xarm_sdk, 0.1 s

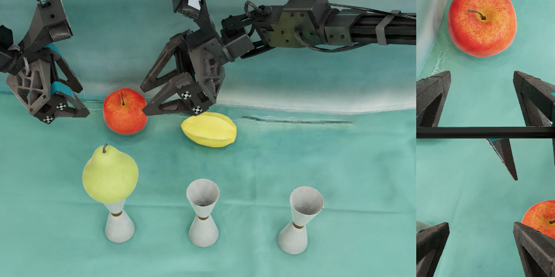R 240 92 154, -24 86 -46, 97 18 -18, 56. L 284 214 97, 22 -58 -78, -93 -38 2, 55. Camera -295 -19 715, 63 2 -78, 4 -100 0
right.set_servo_cartesian([240.3, 92.5, 153.5, -158.7, -60.5, 81.5])
right.set_gripper_position(842)
left.set_servo_cartesian([284.2, 213.6, 96.8, 178.8, -38.6, -67.0])
left.set_gripper_position(831)

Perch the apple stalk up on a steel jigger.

right.set_servo_cartesian([258.2, 97.3, 130.2, -170.5, -50.4, 78.0])
right.set_gripper_position(848)
left.set_servo_cartesian([286.1, 209.4, 103.6, 179.9, -39.2, -68.0])
left.set_gripper_position(850)
